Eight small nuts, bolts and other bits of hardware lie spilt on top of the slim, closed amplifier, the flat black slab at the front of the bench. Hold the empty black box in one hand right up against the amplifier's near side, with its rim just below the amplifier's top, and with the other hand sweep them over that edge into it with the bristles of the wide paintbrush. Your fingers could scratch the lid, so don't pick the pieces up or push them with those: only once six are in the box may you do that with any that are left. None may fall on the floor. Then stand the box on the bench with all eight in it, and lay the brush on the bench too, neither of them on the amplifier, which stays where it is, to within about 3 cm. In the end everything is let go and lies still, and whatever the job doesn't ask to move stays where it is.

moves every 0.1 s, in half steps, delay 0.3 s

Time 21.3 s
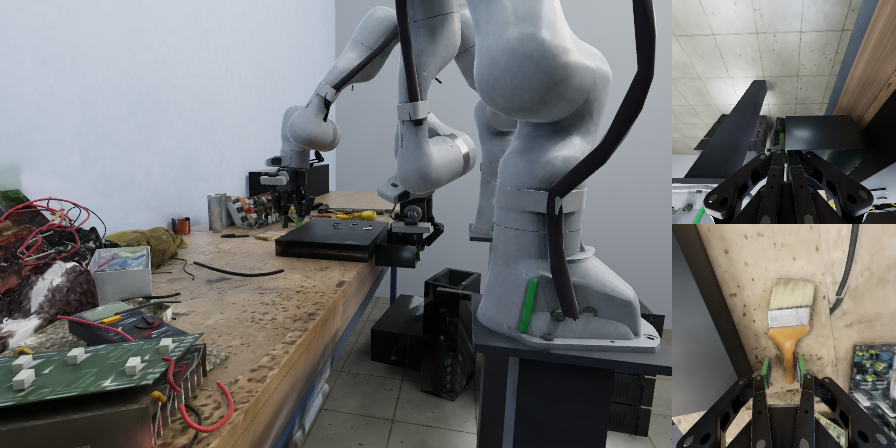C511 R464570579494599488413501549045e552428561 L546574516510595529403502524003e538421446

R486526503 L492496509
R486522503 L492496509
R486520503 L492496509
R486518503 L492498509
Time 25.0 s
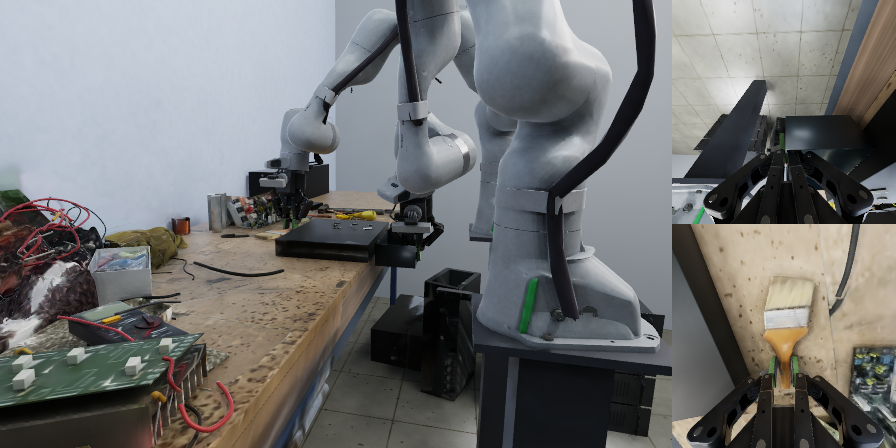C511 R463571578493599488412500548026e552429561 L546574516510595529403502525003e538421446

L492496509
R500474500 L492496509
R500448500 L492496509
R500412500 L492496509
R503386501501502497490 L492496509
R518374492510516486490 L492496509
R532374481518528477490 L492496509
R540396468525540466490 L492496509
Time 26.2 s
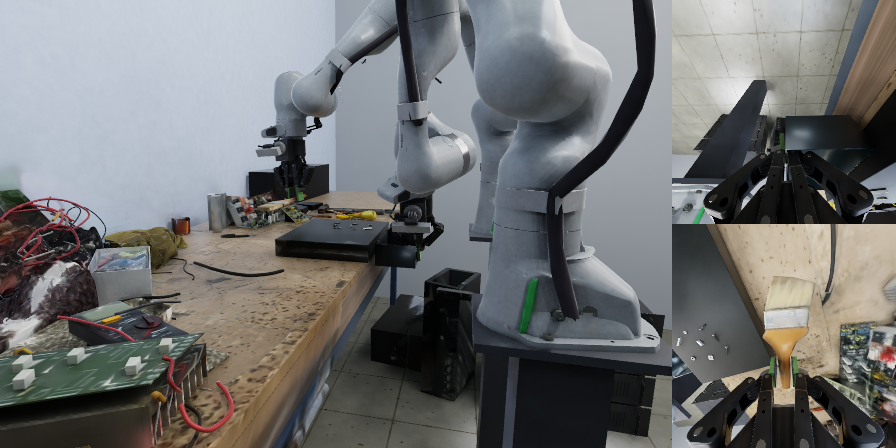C511 R470544574509600498422509562026e564418557 L546574516510595529403502525003e538421446

R516466473533550455490 L492496509
R513472470530548452490 L492496509
R513476468528548451490 L492496509
R513480462523548448490 L492496509
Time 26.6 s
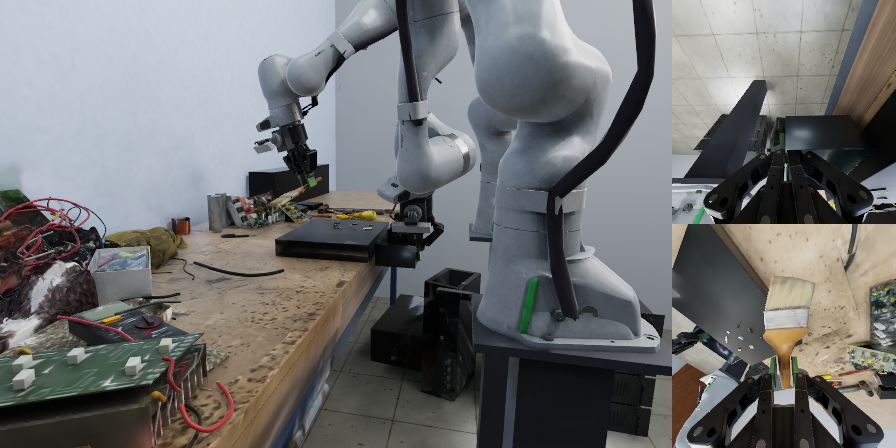C511 R480534567534594506444515582026e564419552 L546574516510595529403502525003e538421446

R514482453516550448490 L492496509
R515486444507552447490 L492496509
R514488442503552446490 L492496509
R516490442497552448490 L492496509
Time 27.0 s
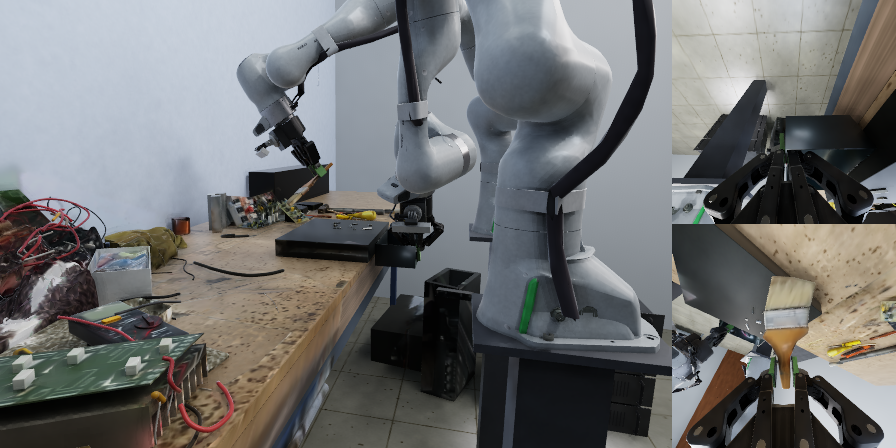C511 R488526562561579507471514595026e556426549 L546574516510595529403502525003e538421446

R516490440495554449490 L492498509
R514506442493550454490 L492496509
R511518446494544456490 L492496509
R501542458492530471490 L492496509
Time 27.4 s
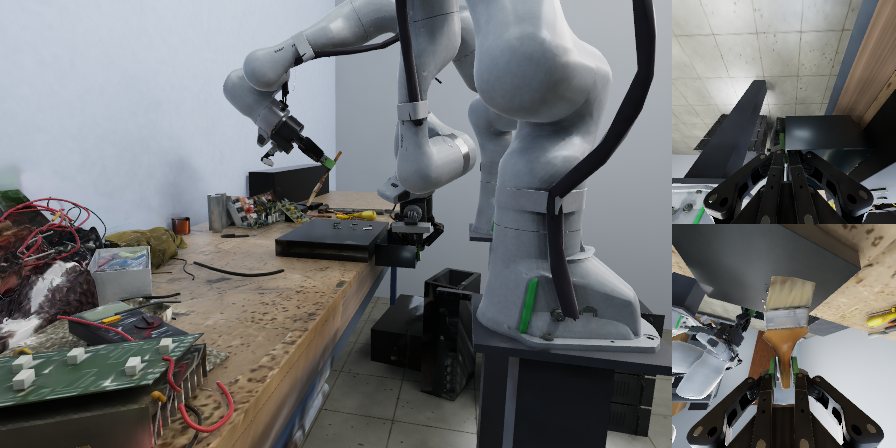C511 R496521554580559490502515599026e547436550 L546574516510595529403502525003e538421446

R490560470494518483490 L492498509
R484554476494510494490 L492496509
R479538475496506499490 L492496509
R475524477494506502490 L492496509
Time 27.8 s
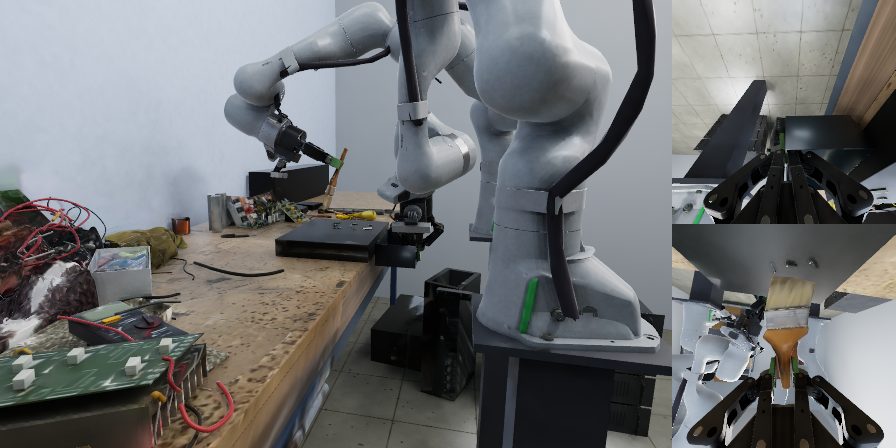C511 R500523550587543475522513597026e542443553 L546574516510595529403502525003e538421446

R474518479495506504490 L492496509
R474518479495506504490 L492496509
R477518480494506502490 L492496509
R480520485494504502490 L492498509
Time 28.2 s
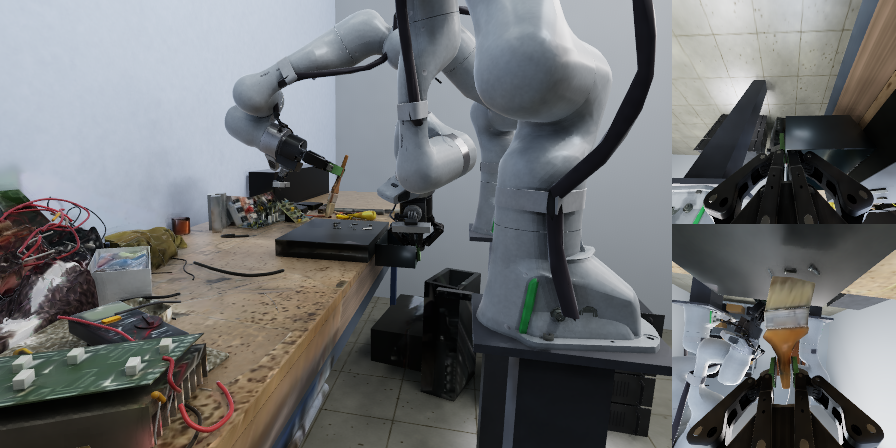C511 R501525550587541475522513597026e540446553 L546574516510595529403502525003e538421446

R487518492 L492496509
R493512498 L492496509
R496506499 L492496509
L492496509
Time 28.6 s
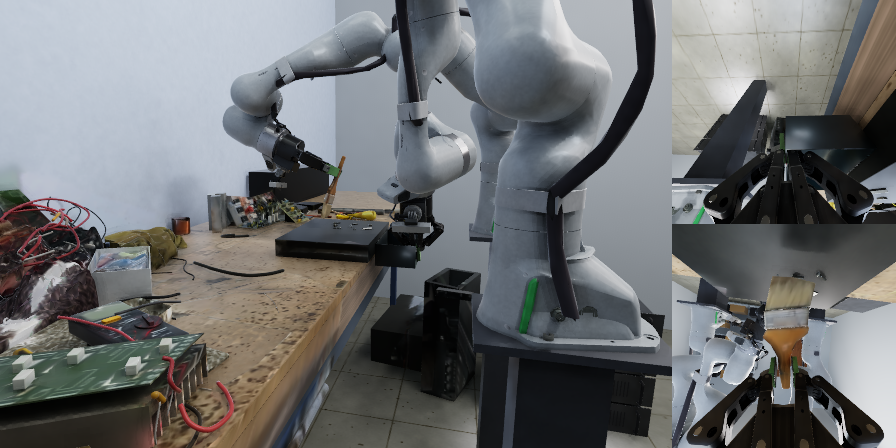C511 R498527548586542472524515596026e539447554 L546574516510595529403502525003e538421446

R500494500 L492496509
R502494499 L492498509
R504494499 L492496509
R506494500 L492496509
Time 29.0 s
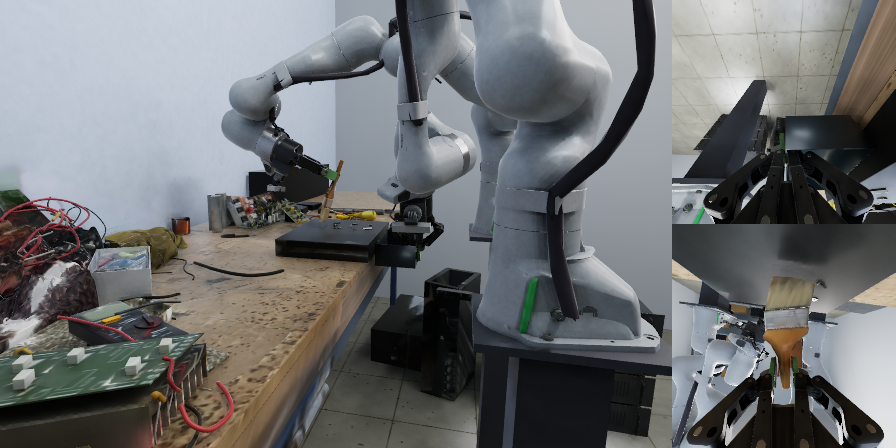C511 R497528548586542471524516596026e538449554 L546574516510595529403502525003e538421446

R506494500 L492496509
R506504500 L492496509
R504512501 L492496509
R504520501 L492496509
R503526501 L492496509
R503532501501500497490 L492496509
R501536502 L492496509
R499536503 L492498509
R495536504500500500490 L492496509
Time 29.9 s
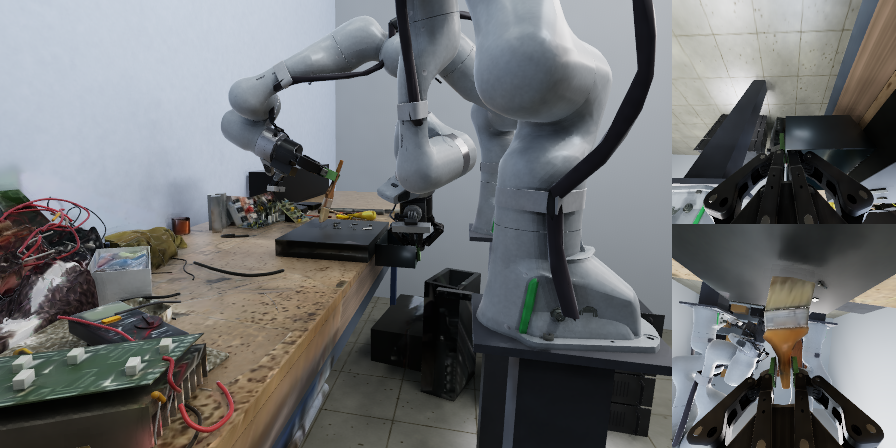C511 R497529547587541471524516596026e538450554 L546574516510595529403502525003e538421446

R493532504 L492496509
R491530505 L492496509
R491532505500500500490 L492496509
R489536504 L492496509
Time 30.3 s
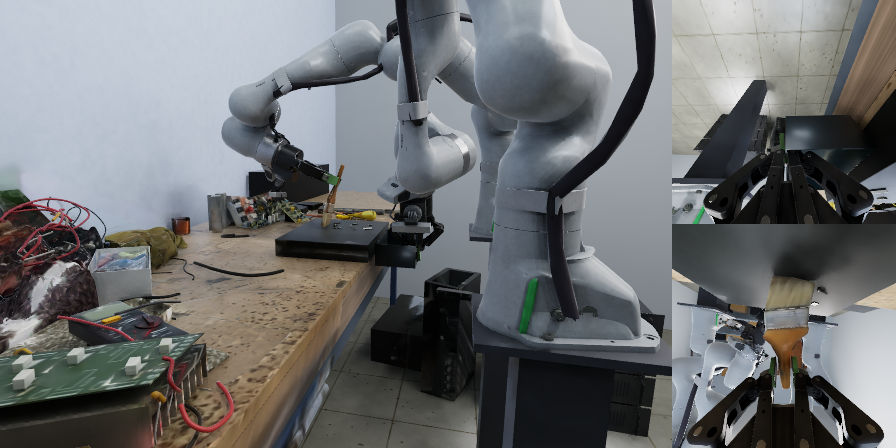C511 R498532547587539471525515596026e537451554 L546574516510595529403502525003e538421446

R489540504 L492498509
R500500500 L492496509
R500500500500500500490 L492496509
L492496509
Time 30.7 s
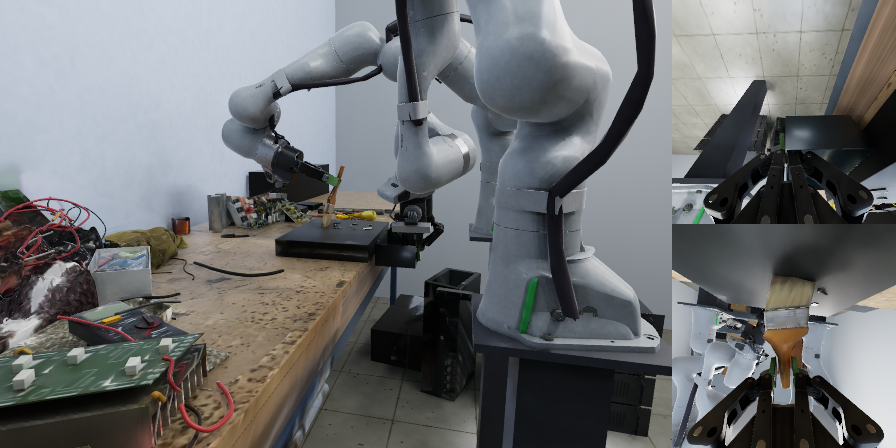C511 R498532547588539471525516596026e537452555 L546574516510595529403502525003e538421446

L492496509
R509502497501500504490 L492496509
R516504492503500508490 L492496509
R531504485503500508490 L492496509
R544506481503500508490 L492496509
R567506473 L492498509
R585504471 L492496509
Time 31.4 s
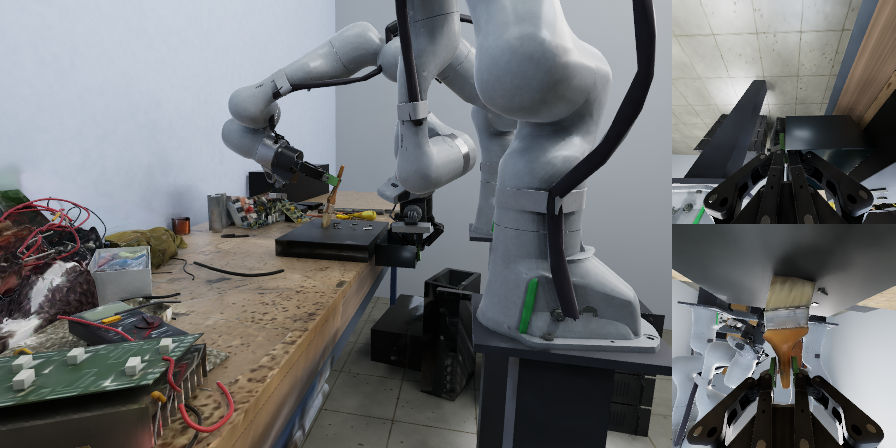C511 R499532547587540471525516595026e538450554 L546574516510595529403502525003e538421446

R599504473 L492496509
R606504475 L492496509
R609504480 L492496509
R612504481 L492496509
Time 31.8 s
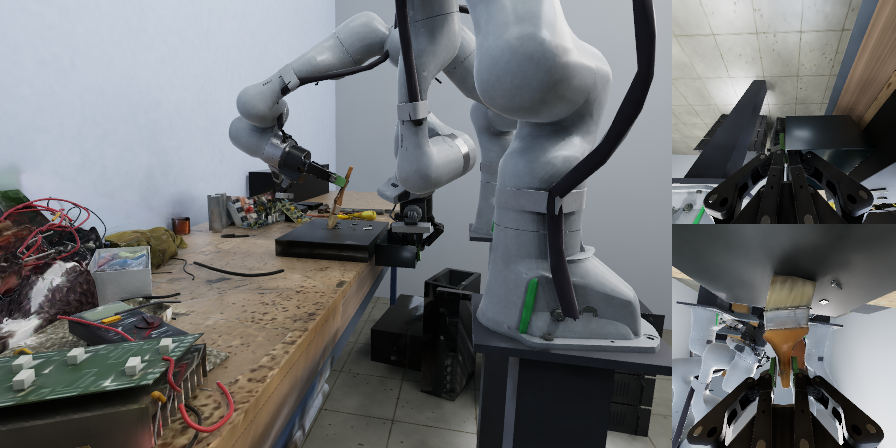C511 R507532541586540470526516595026e543441551 L546574516510595529403502525003e538421446

R611504486 L492496509
R611504486504496505490 L492496509
R609502487504496505490 L492498509
R609502487504496505490 L492496509
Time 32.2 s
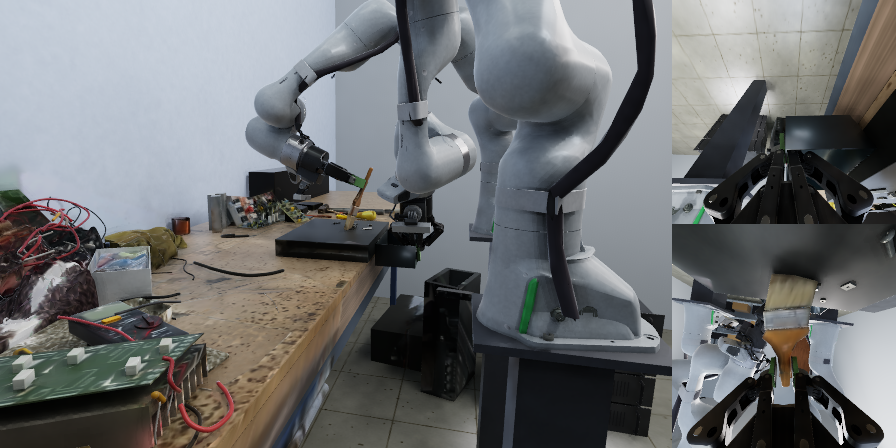C511 R519533537586540469527517595026e549433549 L546574516510595529403502525003e538421446

R607502487504496505490 L492496509
R607502487504496505490 L492496509
R596502491504496505490 L492496509
R583502495504496507490 L492496509
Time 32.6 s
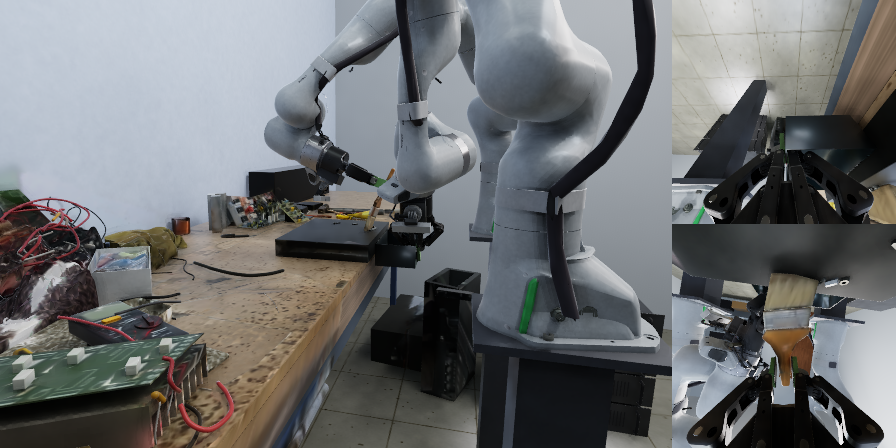C511 R532533533586539469527517595026e557425549 L546574516510595529403502525003e538421446

R561490501504496507490 L492496509
R544478504504496507490 L492498509
R516466511504496507490 L492496509
R494460519504496507490 L492496509
